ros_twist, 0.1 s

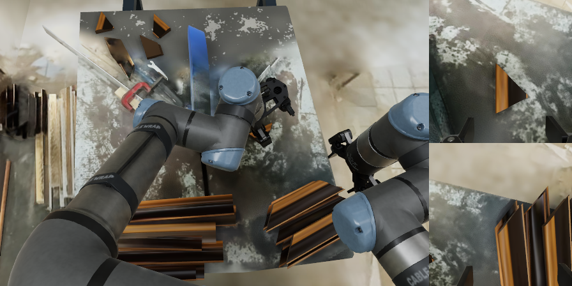R 365 -300 193, 0 0 -100, -95 -30 0, 87. L 535 -132 102, 13 -28 -95, -92 -40 -1, 77. Camera 171 52 939, 36 -8 -93, -8 -100 5

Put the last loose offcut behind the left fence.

right_twist: {linear: {x: 0.000, y: 0.000, z: 0.000}, angular: {x: 0.00, y: 0.00, z: 0.00}}
right_gripper: {position: 0.087}
left_twist: {linear: {x: 0.001, y: 0.002, z: 0.004}, angular: {x: 0.00, y: 0.00, z: 0.00}}
left_gripper: {position: 0.076}
